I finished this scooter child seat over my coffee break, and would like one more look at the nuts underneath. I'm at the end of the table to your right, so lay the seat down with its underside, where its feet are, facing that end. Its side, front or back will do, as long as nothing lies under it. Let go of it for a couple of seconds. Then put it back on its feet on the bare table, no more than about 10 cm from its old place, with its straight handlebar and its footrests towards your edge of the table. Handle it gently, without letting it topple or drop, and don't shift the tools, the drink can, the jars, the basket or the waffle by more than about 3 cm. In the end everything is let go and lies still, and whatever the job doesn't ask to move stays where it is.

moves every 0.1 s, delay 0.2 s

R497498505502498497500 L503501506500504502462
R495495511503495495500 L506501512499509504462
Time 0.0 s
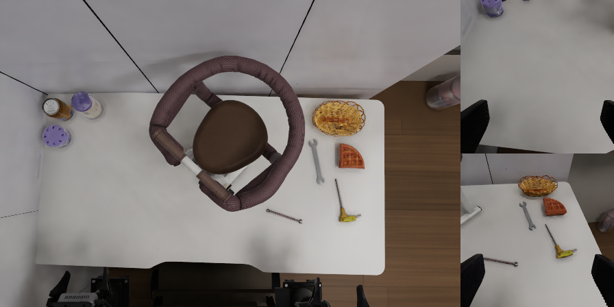C586 R566723184516551585598498482100 L398740188496566575600500506100

R491492519506492491500 L511503521499515506478
R489490525507490488500 L516504527499520507500
R487490529507488486500 L520504530500522508500
R487490530508488486500 L521504531501522508500
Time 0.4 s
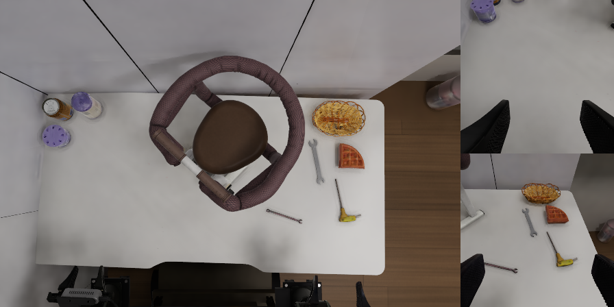C586 R564721189514545588599491489100 L401741193501567575599507492063

R487490529508488486500 L522504531502522509500
R487489529509489486500 L522505531502522509500
R486489529509489486500 L523505531503521510500
R486489528509489487500 L523506530503521510500
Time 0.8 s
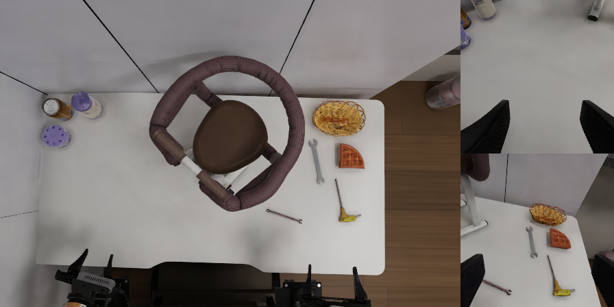C586 R560717198508535593597476501100 L407743202513567573593519467063

R486489528509490487500 L523506530504520511500
R486490527509490486500 L523507530505521513500
R485490527510490486500 L525508529505520512500
R485490527510490486500 L525508529505520512500
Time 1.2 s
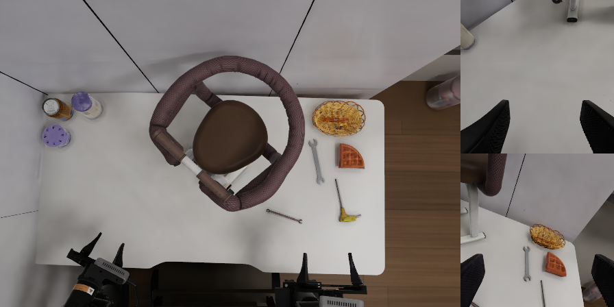C586 R556714207501525597592461509100 L415746211521567571579531447063

R484490526511490486500 L526509528506519512500
R483489526511491486500 L527508529507519512500
R483490525511491485500 L529507530508518512500
R483490525512492484500 L529506531508517512500
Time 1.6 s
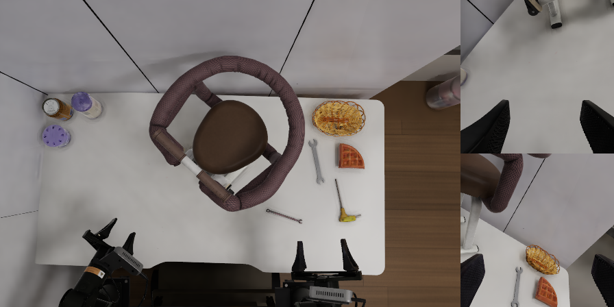C586 R551710215494515599584447513100 L424750219528567569559545433063

R482490524512493484500 L530506531509517512500
R481490524512493484500 L531507531510517513500
R479490523513494484500 L532508531511517514500
R479491523513495484500 L532508530511517514500
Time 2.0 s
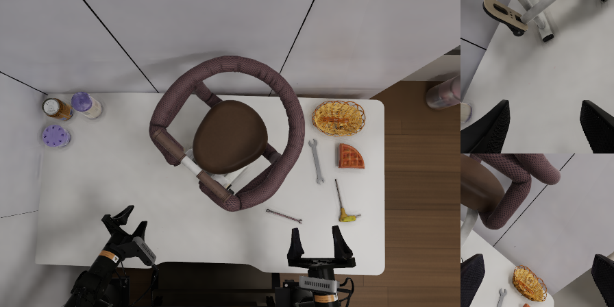C586 R546707223487504599573432512100 L433755227532567568537557427063

R479491522513497485500 L532508531512515514500
R481491522513499485500 L532510530512514513500
R481491521513501485500 L532511529513514514500
R480490520513501485500 L533512529513513513500
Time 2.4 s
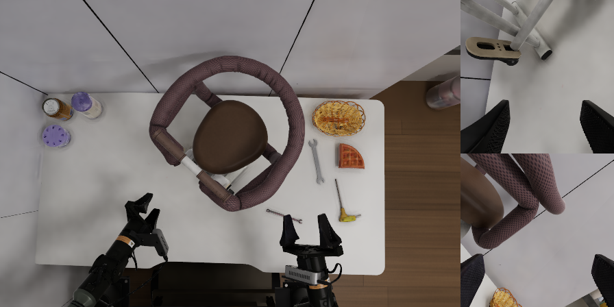C586 R539704231481494598558419507100 L443759236534564569510570429063

R479488520514502485500 L533512529514513514500
R480487519514503487500 L532511527513512513500
R485488513511502491500 L523507519510508509500
R488489511509503493500 L519506516509506507500
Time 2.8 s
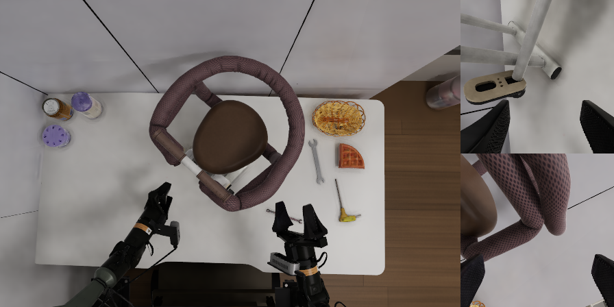C586 R532703237480486597542409496100 L454764244536560571487579440063

R488492510507503493500 L518506515508505506500
R489491509508503494500 L517506515508505506500
R491492508507503495500 L516504513507504505500
R493493506505502496500 L512502509505503503500
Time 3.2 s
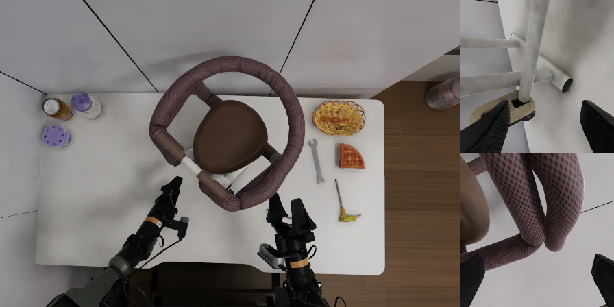C586 R528702241481481596533406488100 L459767248537557574475582449063

R494494506505502497500 L510502508504502502500
R494495505504501497500 L509502507504502502500
R494495505504501498500 L510502507504502502500
R493494504504501498500 L510502507504502502500
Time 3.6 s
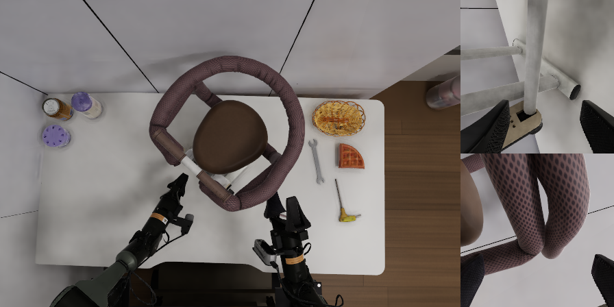C586 R526701242482478596529406484100 L462769250537555575470583454063

R493494504504502497500 L510502507504502502500
R495495504504502498500 L508502507503501501500
R497496503503501499500 L506500505
R498496503 L504499504
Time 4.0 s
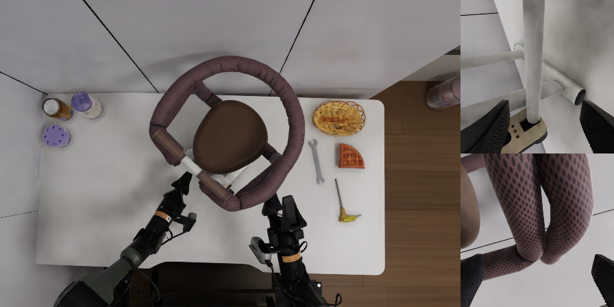C586 R525701243482476595525405481100 L464770252538553576465584458063

R498497502 L504499503
R497497502 L503499502
R497496502 L503499502
R498497501 L503499502
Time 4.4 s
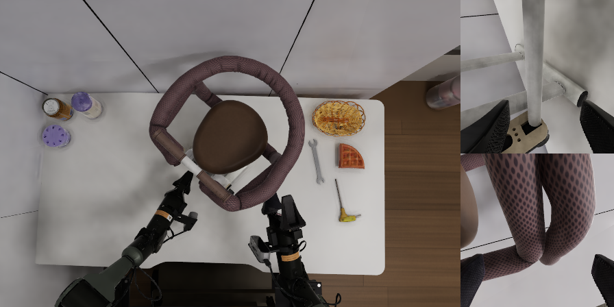C586 R525701244483475595525405480100 L465770252538553576465584458063

R499498500 L503499502
L502499501
hold
hold
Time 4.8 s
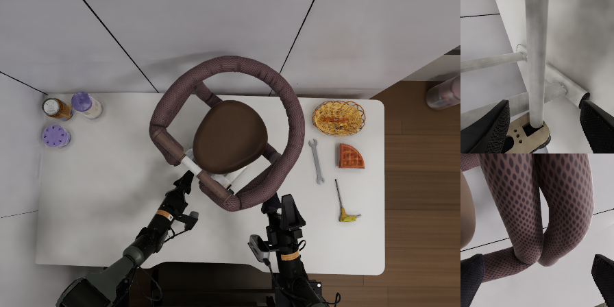C586 R524700244483474595525406479100 L466770252538552576466585459063

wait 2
R497496510 L506503508
R494493518501500502500 L511505515
R495494517 L510505514
R497496517 L508507512
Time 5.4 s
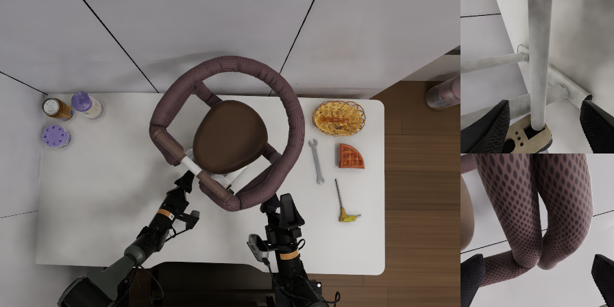C586 R523698246482473595526406478100 L468770255538552577467585459063

R499497515 L506509510
R498497515 L505509510
R498499513499500500500 L502508509
R499501511 L501507507
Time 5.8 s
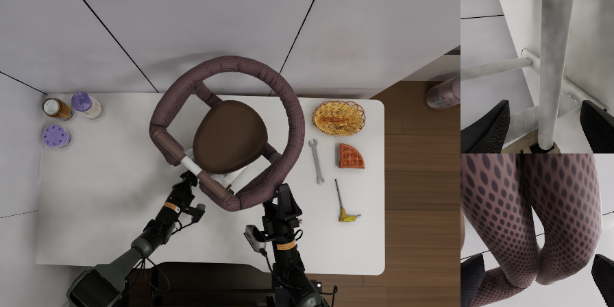C586 R522696251483471594528407477100 L471772259538551577467585460063

R500502508 L500506504
R500502507 L499505505
R500501508 L499506506
R500501510 L500507507
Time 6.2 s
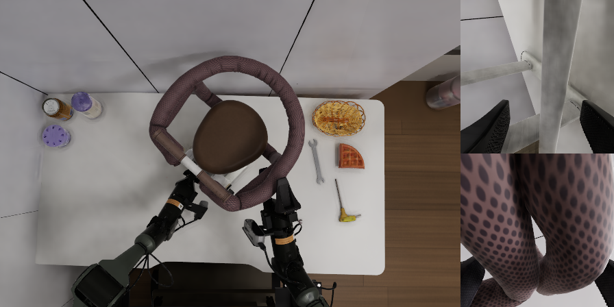C586 R521695254482471594528407476100 L473773260538551577467585460062

R501502509 L500506505
R501503506499501500460 L499504502499501501460
R501503503499501500460 L498503501499501501460
R502502502499501500460 L498502500499500501460
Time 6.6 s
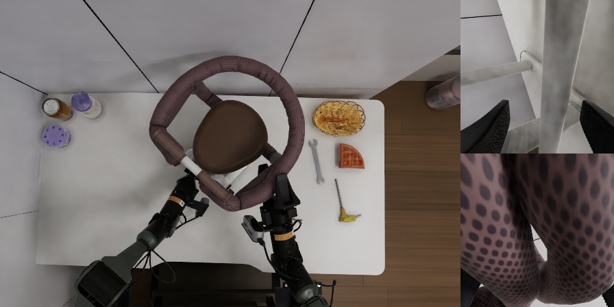C586 R520695256482471594528407477085 L473774262538551577467585459047

R502504501498500499460 L498502500499500501472
R502504501498500499460 L498499502500500501483
R502504501498501499460 L498499502500500501483
R501504501498500499460 L499499501500501501483
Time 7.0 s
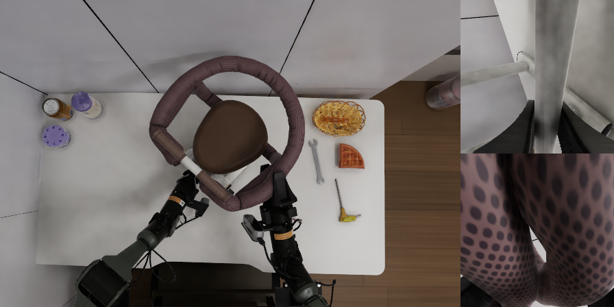C586 R520695256483470594528407476070 L473775262538552576467585458018

R501504501
R501504501
R501504501
R501504501
R501503501
R501503501
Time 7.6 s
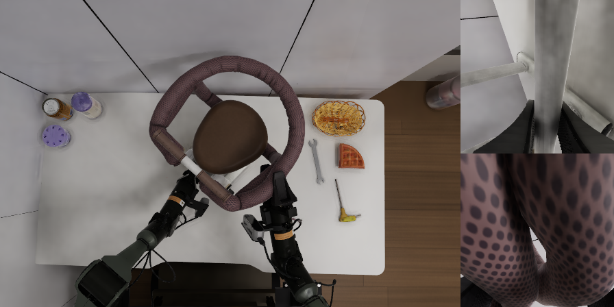C586 R520695256482471594528407476069 L473775262538553576466584458018

R502502501
R501502501
R501502501
R501502500
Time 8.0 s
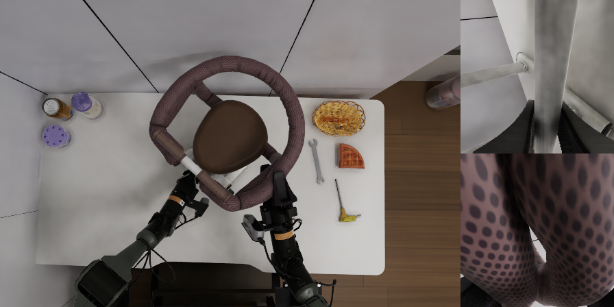C586 R520695256482471594528407476069 L473775262538553576466584458018

R501502500
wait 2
R500491499500500498490 L502492498501498498490
R498481498500499497490 L505484496501497496490
R497469497501497495490 L510476493501496495490
R495458495503496493490 L513467490502495492490
R493449493505495491490 L516462489502494490490
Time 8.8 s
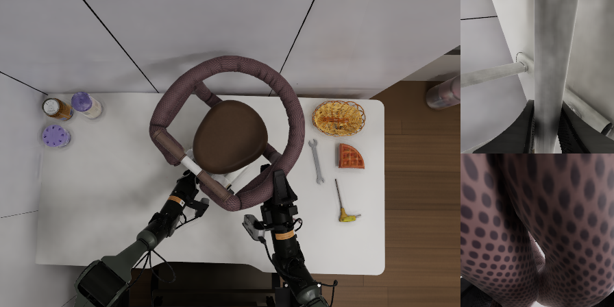C586 R521694257481477595528406482069 L473775261537554575466583457018

R490441490508495490490 L519456490504493488490
R488436489510494489490 L522453492505493486490
R487431488512494489490 L524450495507493484490
R485424488513493488490 L529445495507492482490
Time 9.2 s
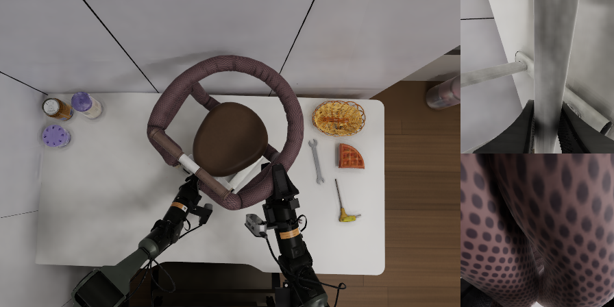C586 R519690259474489596521402494069 L476773255535559573471581449018

R489430486515495492490 L524446502510493484490
R489424485516494491490 L528441502511492483490
R493428485518496495490 L524442508513494485490
R490421486517495493490 L529437506512492482490
